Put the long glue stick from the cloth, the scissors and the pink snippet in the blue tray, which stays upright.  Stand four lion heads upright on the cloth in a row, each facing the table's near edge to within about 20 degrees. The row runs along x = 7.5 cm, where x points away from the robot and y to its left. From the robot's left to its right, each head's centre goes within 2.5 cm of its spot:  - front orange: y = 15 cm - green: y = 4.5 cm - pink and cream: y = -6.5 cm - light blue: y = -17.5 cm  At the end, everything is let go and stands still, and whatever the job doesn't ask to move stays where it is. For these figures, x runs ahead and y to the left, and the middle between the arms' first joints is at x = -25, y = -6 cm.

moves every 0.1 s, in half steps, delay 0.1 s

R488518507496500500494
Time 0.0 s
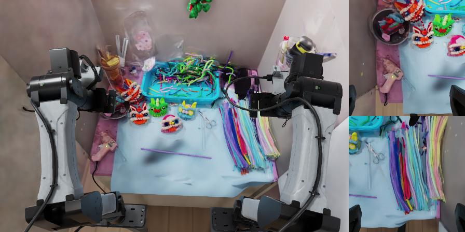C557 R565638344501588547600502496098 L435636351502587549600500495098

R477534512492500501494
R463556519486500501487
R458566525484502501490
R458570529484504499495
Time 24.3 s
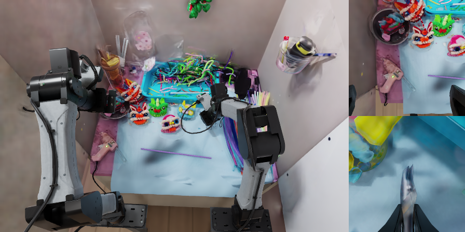C557 R529713382479591536585499553013 L435636351502587549600500495098

R501480492504560500490
R506480494504564500490
R508480495504564500490
R510480495504566500490
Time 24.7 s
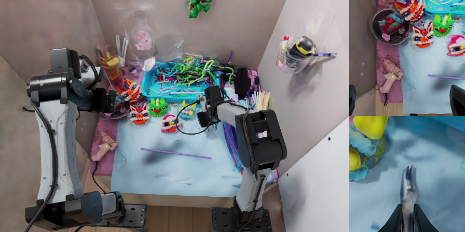C557 R528710378489591539595499531013 L435636351502587549600500495098

R511482491504566498490
R513484487502566498490
R513482487502566498490
R515480489502566496490
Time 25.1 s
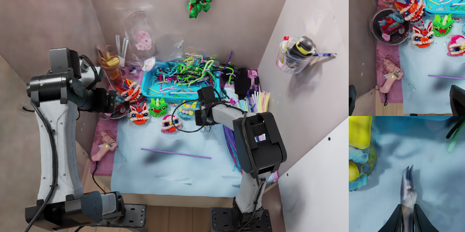C557 R527708376500591542600498504013 L435636351502587549600500495098

R516474495504568496490
R512464503506568496490
R513462509508568495490
R515466509506566496490
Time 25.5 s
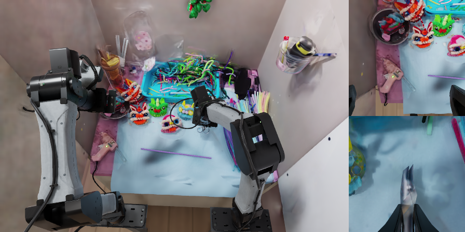C557 R527705374512591539597498476013 L435636351502587549600500495098

R518476505502566494490
R518484503497566492490
R516480503497556492490
R516470505498546494490
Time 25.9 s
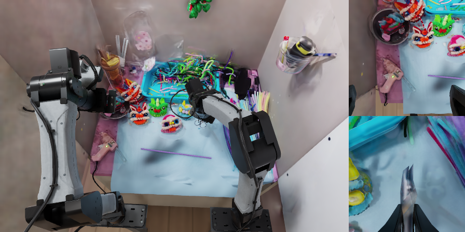C557 R527698377521591537586501449013 L435637351502587549600500495098

R513460519502536498490
R511458535502532498490
R509474545506538504490
R509494545507544508490
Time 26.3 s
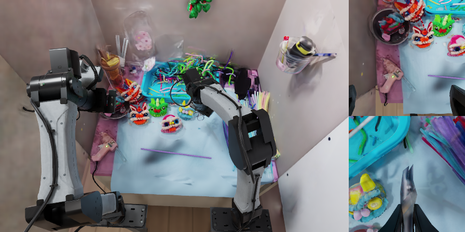C557 R525689381523590537577506437013 L435637351502587549600500495098

R514512547507550512490
R514518557509554513490
R509518567511556517490
R505518570513554519490
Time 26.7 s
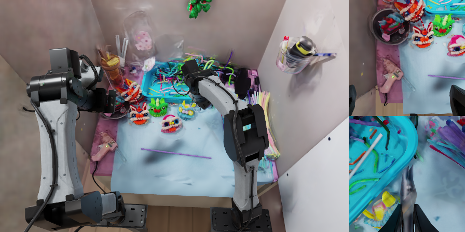C557 R525687389523590537562516423013 L435637351502587549600500495098

R503518570514554521490
R503520570512554521490
R501522570512554521490
R503526568512554521490
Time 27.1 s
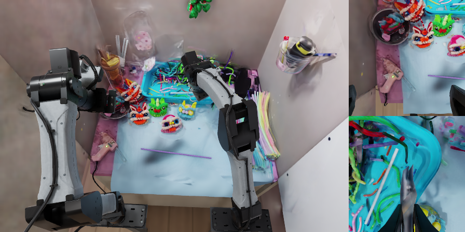C557 R523686401521589540540529413013 L435637351502587549600500495098

R506538558510554521490
R508546552508552519490
R511566539501538512490
R512576529496526506490
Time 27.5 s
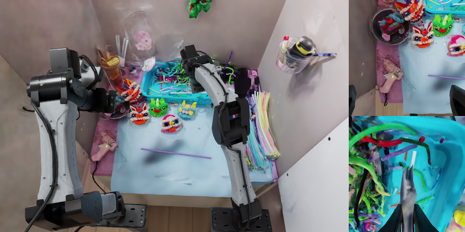C557 R521688412520588543516540410013 L435637351502587549600500495098

R513580519492516501490
R513568519492512499490
R513556519496508498490
R515550513496508496490
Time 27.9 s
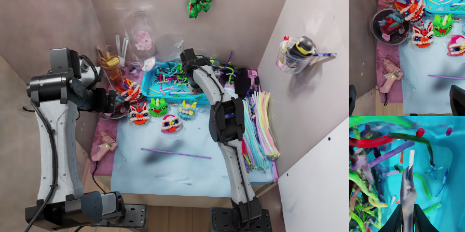C557 R521697415520590539509538408013 L435637351502587549600500495098

R517546509496506496490
R515550509496506496490
R515554511496506496490
R515554511496506496490
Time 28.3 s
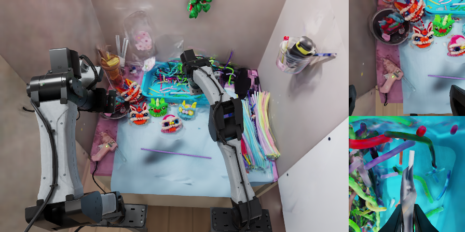C557 R522699415520590539509538408013 L435637351502587549600500495098

R515554509496506496490
R515546509496506496490
R513538509496506496490
R513536507496506496490
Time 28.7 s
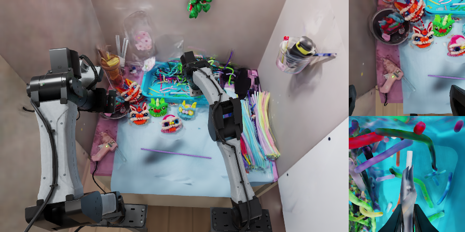C557 R522702416520590538509537407013 L435637351502587549600500495098

R514534505496506496490
R516532501496506496490
R516530501496506496490
R514528501496506496490
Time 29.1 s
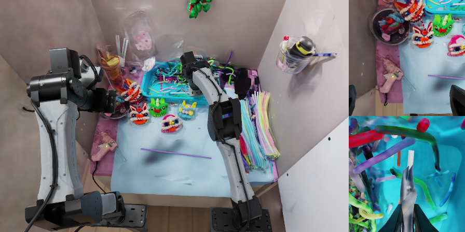C557 R522703416520590537509536407013 L435637351502587549600500495098

R510520501
R506506502
R504494502
R502490502
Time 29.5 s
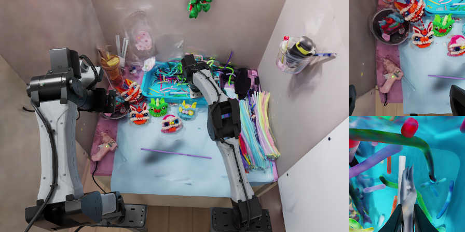C557 R523707416522591535507534406013 L435637351502587549600500495098

R502492502
R502494500
R502496500
R500496500
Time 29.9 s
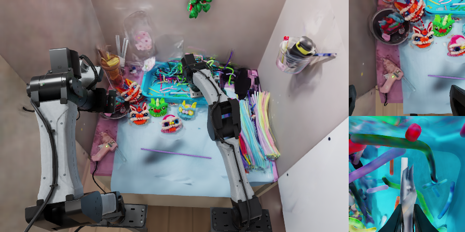C557 R523707416523591535507535406013 L435637351502587549600500495098

hold
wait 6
R498498500502498500514
R498498500502500500511
R498496500502500500509
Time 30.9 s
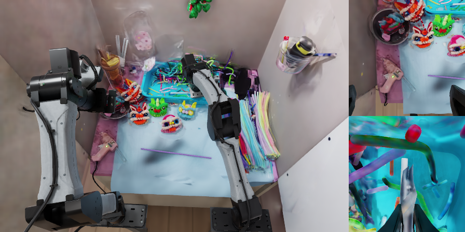C557 R524707416523591535507534406019 L435637351502587549600500495098

R498488500
R498490500
R498490500
R500466498
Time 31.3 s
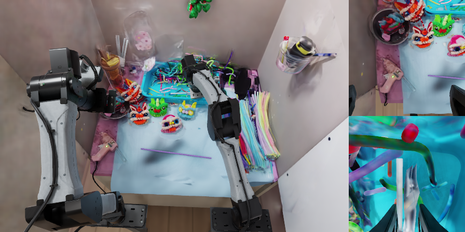C557 R524707416523591535507535406024 L435637351502587549600500495098

R500446496
R501416482506500502500
R500392470510500503500
R488410451504488500508
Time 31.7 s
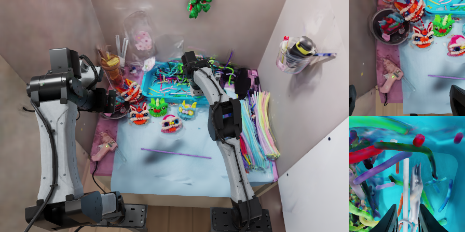C557 R524700415523590537506536407024 L435637351502587549600500495098

R472436450500478496508
R449480442489466491516
R433514435481456487512
R448524452483464489506
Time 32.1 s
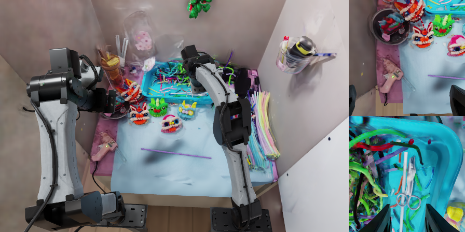C557 R521687407521589540515537408039 L435637351502587549600500495098

R450518450483462491512
R448506448483460491512
R457502457488466495506
R446502450485462493511
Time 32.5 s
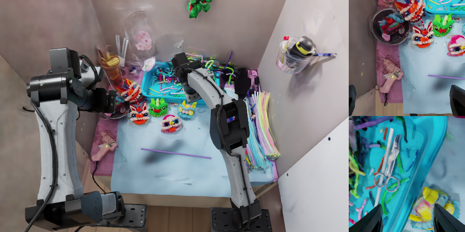C557 R514689399520591536532528410054 L435637351502587549600500495098

R441508438481458491511
R452510448481466493506
R447512440479462494512
R447512434477460492512
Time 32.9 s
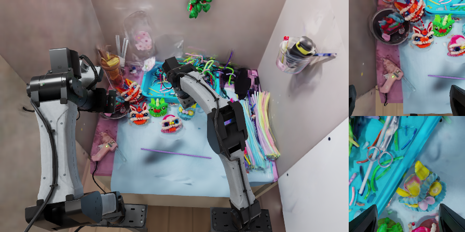C557 R506689392518592534548522415067 L435637351502587549600500495098

R458510443479466494506
R449508436477462494511
R449510434477462494511
R457510441479468494506
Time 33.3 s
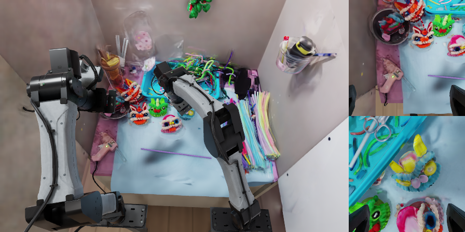C557 R499689385517593531562515423083 L435637351502587549600500495098

R459514441479466494511
R464516447479468494511
R468518448479470494506
R473516456482474495500
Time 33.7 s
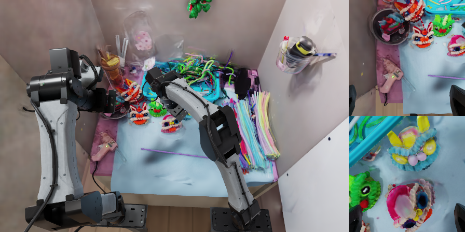C557 R493690378516595528573508432097 L435637351502587549600500495098

R479524465484478497500
R488530473484482497500
R492532479486486497500
R489532485488486499500
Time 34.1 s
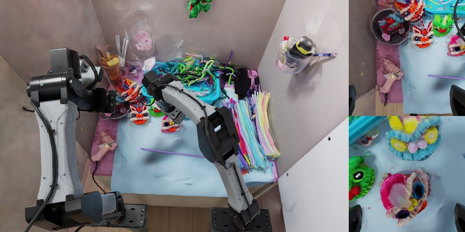C557 R492691375516595525579503438097 L435637351502587549600500495098

R489534485488486499500
R487538485488486499500
R487536485488488501500
R487532487490490501500
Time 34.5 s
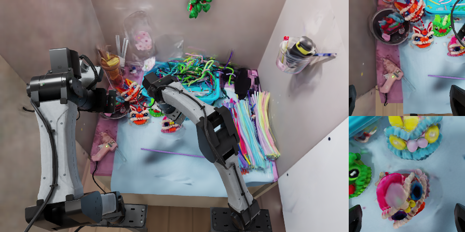C557 R492693374517595525581501441097 L435637351502587549600500495098

R487528487490492501500
R487524489492492501500
R487524489490494501500
R487524487490494501500
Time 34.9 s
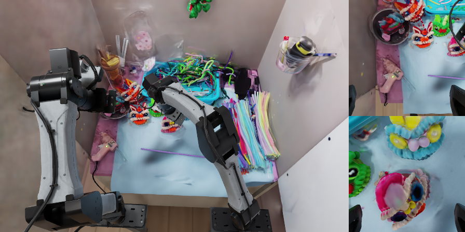C557 R492694374516596525582501443097 L435637351502587549600500495098

R489522489492496501500
R493520490492496501500
R500520494494498498500
R502518496
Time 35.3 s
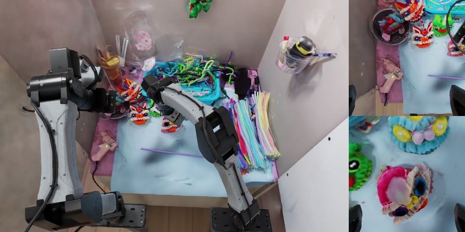C557 R490695373514596523583501445097 L435637351502587549600500495098

R504514498
R504506500
hold
hold
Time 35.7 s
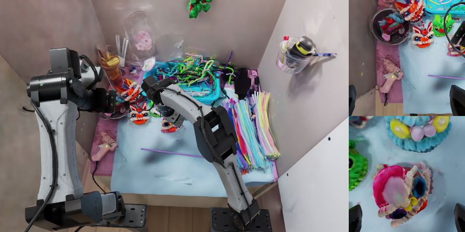C557 R490697372515597521583499445097 L435637351502587549600500495098

hold
R496516502
R492532505500502500500
R492558505
R494576504
R494572504
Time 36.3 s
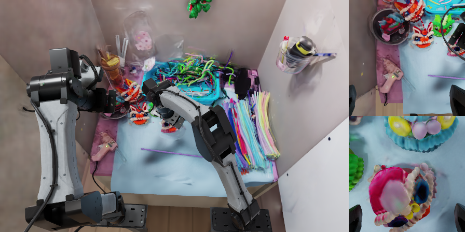C557 R490702372516597520583498445097 L435637351502587549600500495098

R491560509504502504500
R487532513506502506500
R487512513506502506500
R489500511506502506500
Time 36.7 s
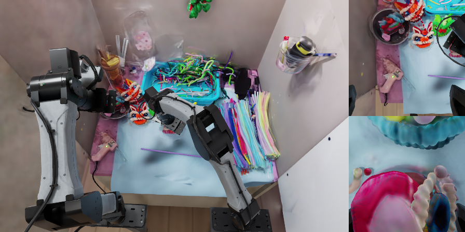C557 R490712372516597519583497445097 L435637351502587549600500495098

R492498507504502504500
R494498502504502502495
R494498502502502502495
R496498500502502502494
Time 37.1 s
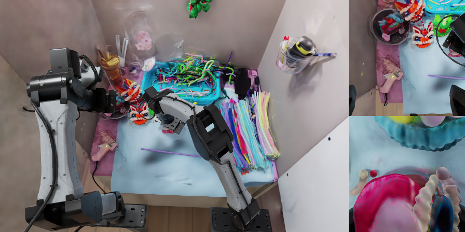C557 R490712373515597520583498445094 L435637351502587549600500495098

R496496500502502502494
R498496500502502500494
R498496500500502500494
R500496500500502500494
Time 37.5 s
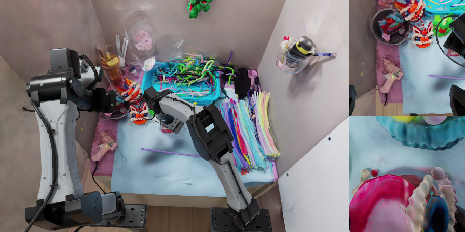C557 R489712373515597521583499444085 L435637351502587549600500495098

R500496502500500500494
R500496502500500500494
R500496502500500500495
R500496502500500500495
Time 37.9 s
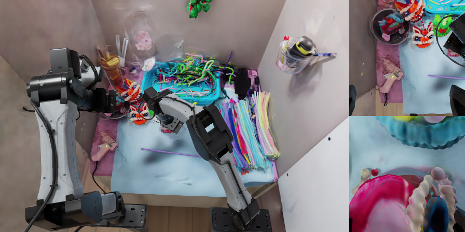C557 R489712373515597521583499444082 L435637351502587549600500495098

R500474494500500500507
R499454486
R516448471502514500500
R531446458504528502500
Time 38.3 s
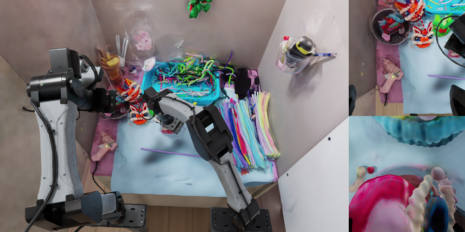C557 R490712371517597519583497444082 L435637351502587549600500495098

R552452446506540504500
R562462445506546502500
R551476460506538502500
R542490473506534502500
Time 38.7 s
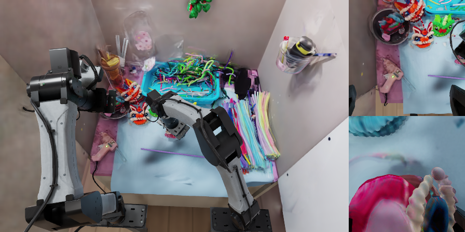C557 R495707362519597516572497431082 L435637351502587549600500495098

R538498477506530502500
R537498481506528502500
R529492492508524501500
R520492502510516503500
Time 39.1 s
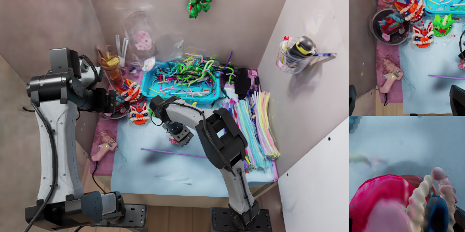C557 R500709357522597512563495422082 L435637351502587549600500495098

R515496507510510503500
R515500507508506501500
R513502509508506501500
R513502509508504501500
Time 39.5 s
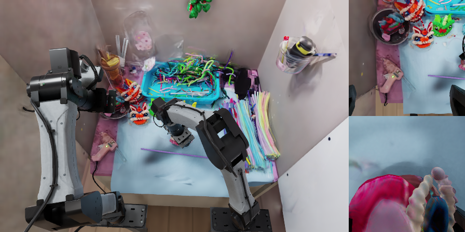C557 R501711356522597512560496420082 L435637351502587549600500495098

R515506509506504502500
R515504507506504500500
R513498509506504500500
R513496507
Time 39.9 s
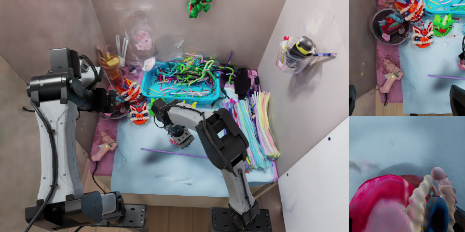C557 R501712356521597513559498419082 L435637351502587549600500495098

R515496507
R514496505
R514496505
R514496505
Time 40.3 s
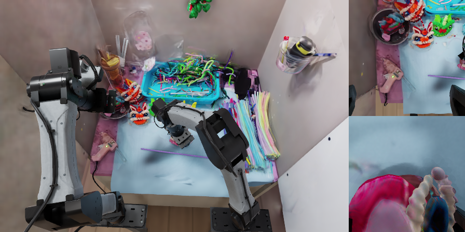C557 R501712357521597514559499419082 L435637351502587549600500495098

R512496503
R510496501
R504496500
hold
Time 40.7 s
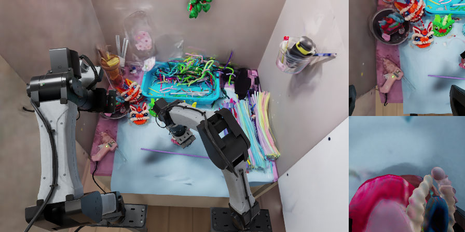C557 R502712357522597514558499418082 L435637351502587549600500495098

hold
hold
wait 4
R498498500500500500516
R498498500500500500516
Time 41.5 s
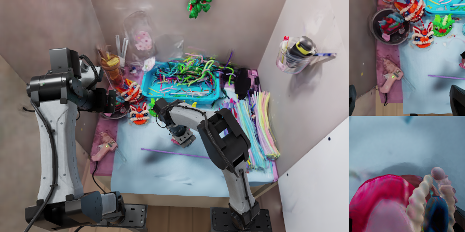C557 R503712357522596515558499418085 L435637351502587549600500495098

R500498500500498500510
hold
hold
hold
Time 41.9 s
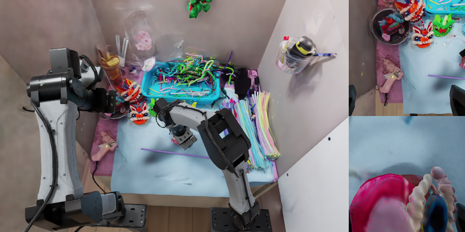C557 R503712357522596515558500418097 L435637351502587549600500495098

R500480500
R500458500
R498418500
R494386506
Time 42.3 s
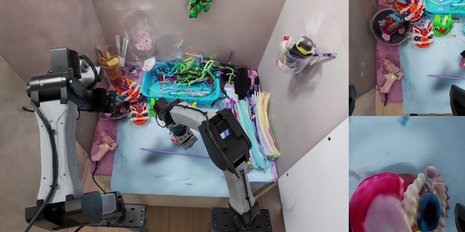C557 R503709357522596514558498418097 L435637351502587549600500495098

R497392516500494502500
R506412520498490498500
R514454531496474494500
R519482543495462490500
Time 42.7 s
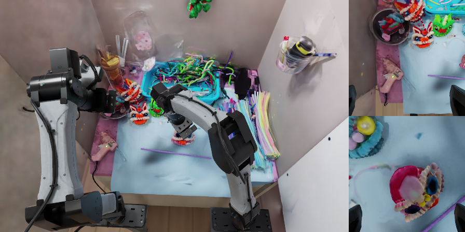C557 R501692361519596519560504420097 L435637351502587549600500495098

R517502561499452490500
R512510575501446490500
R505518586501442492500
R501524592503440492500
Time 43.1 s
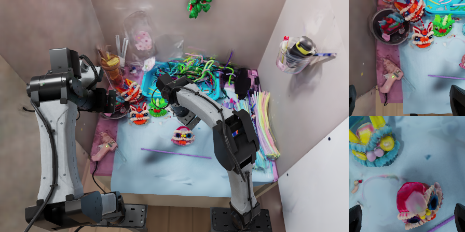C557 R505688368518596523574502433097 L435637351502587549600500495098

R499526596504440494500
R497524592506440496500
R492520573504454498500
R487524563504456500500
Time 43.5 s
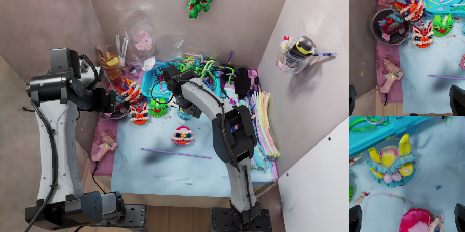C557 R508689380516595528588499453097 L435637351502587549600500495098

R482526558502458502500
R482530558502460502500
R484530549502470504500
R483534539502476504500
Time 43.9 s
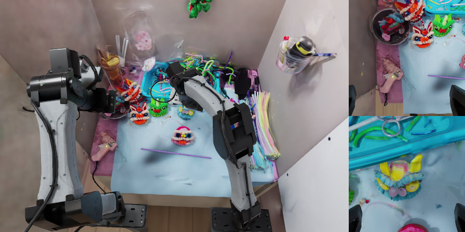C557 R509690385513594532595497469097 L435637351502587549600500495098

R480536530500480506500
R480540526500482506500
R484548523498486506500
R485554519498486504500
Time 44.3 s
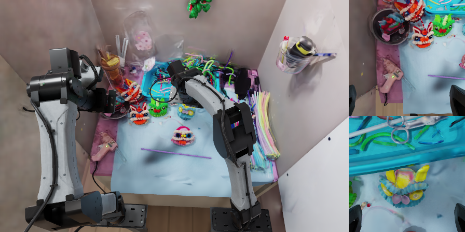C557 R508690388510593535597498477097 L435637351502587549600500495098

R487558517496488504500
R487552515496490504500
R487544515496492504500
R487540513496494506500
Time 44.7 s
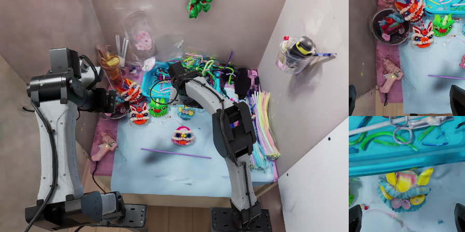C557 R508693389510593535598497480097 L435637351502587549600500495098

R487540511496494506500
R489540511496494506500
R489538511496496504500
R491532509496496504500
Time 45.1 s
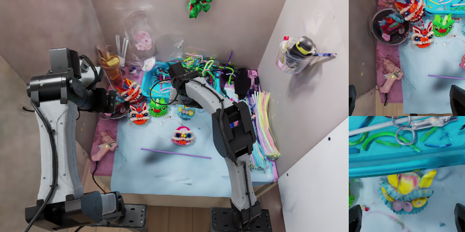C557 R507694390508593535598498482097 L435637351502587549600500495098

R492520505
R494504504
R498496502
hold
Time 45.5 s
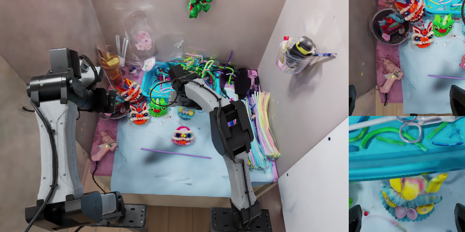C557 R506698390506594534599499483097 L435637351502587549600500495098

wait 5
R504512504500504498500
R507526510500508498500
R507550510500506498500
R505572510500506498500
R504578506
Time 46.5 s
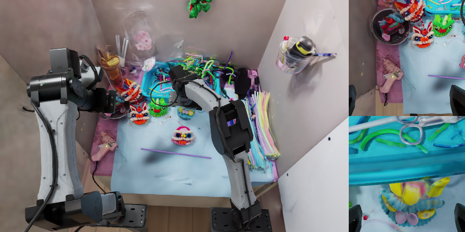C557 R507701391506594534599500483097 L435637351502587549600500495098

R501570508
R499540510504504502500
R499518512506504502500
R499506512506504502500
